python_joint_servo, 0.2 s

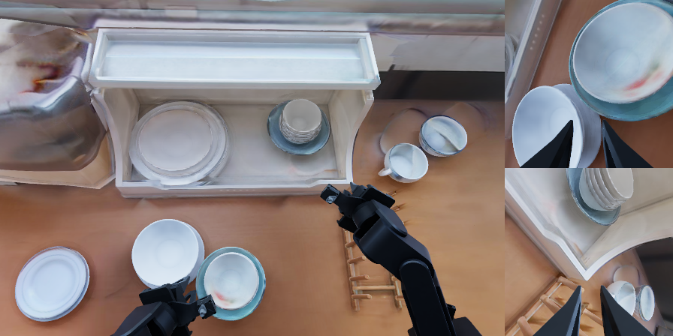R joints -20 17 17 -98 12 35 60, 514 -193 136, 76 -2 -65, 55 -51 66, 19. L joints 0 -37 -21 118 12 -35 -54, 332 164 93, 53 -35 -77, -84 -35 -42, 29. Camera 306 69 782, 38 -7 -92, -5 -100 5
right.servo_j([-0.351, 0.302, 0.288, -1.715, 0.215, 0.611, 1.045])
right.gripper.move(0.019)
left.servo_j([-0.001, -0.638, -0.366, 2.054, 0.203, -0.609, -0.943])
left.gripper.move(0.029)

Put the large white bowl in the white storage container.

right.servo_j([-0.308, 0.332, 0.245, -1.754, 0.193, 0.593, 1.031])
right.gripper.move(0.020)
left.servo_j([0.001, -0.658, -0.351, 2.045, 0.194, -0.610, -0.923])
left.gripper.move(0.030)
